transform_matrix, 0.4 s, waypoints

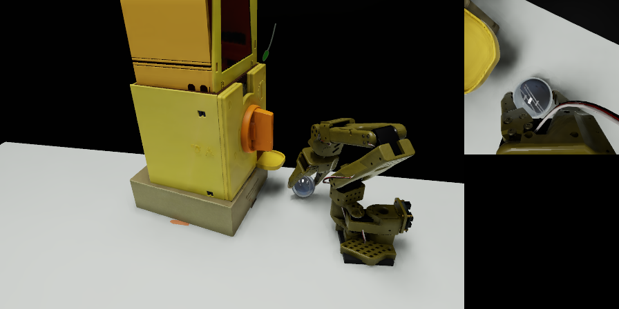R 69 -134 36, 11 -27 -96, -95 -30 -2, 48. Camera 141 453 446, 13 -86 -50, -99 -12 -5
matrix: 0.283 -0.953 0.107 0.069 -0.915 -0.302 -0.268 -0.134 0.288 -0.022 -0.957 0.036; gripper: 0.048

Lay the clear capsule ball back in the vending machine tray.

matrix: 0.573 -0.772 0.275 0.096 -0.587 -0.620 -0.520 -0.151 0.572 0.136 -0.809 0.113; gripper: 0.030
